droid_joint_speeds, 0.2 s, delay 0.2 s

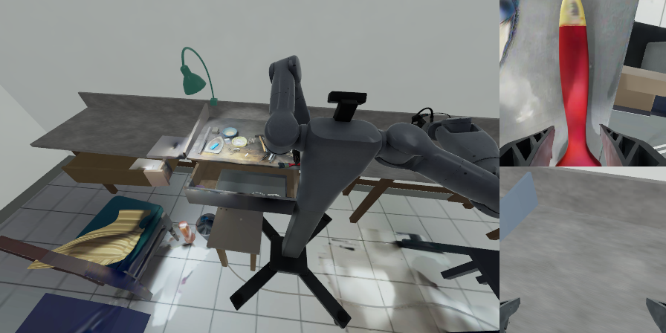R joints 13 35 -12 -119 67 33 32, 350 -408 261, 76 30 -57, 35 -93 -2, 82. L joints 151 88 -116 -113 -112 25 1, 292 66 24, 0 1 -100, -98 -21 0, 30. Camera -533 233 810, 69 9 -72, 13 -99 0

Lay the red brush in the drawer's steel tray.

[0.00, 0.00, 0.00, 0.00, 0.00, 0.00, 0.00, 0.01, 0.01, -0.02, 0.02, 0.00, 0.04, -0.04, -0.03, 1.00]
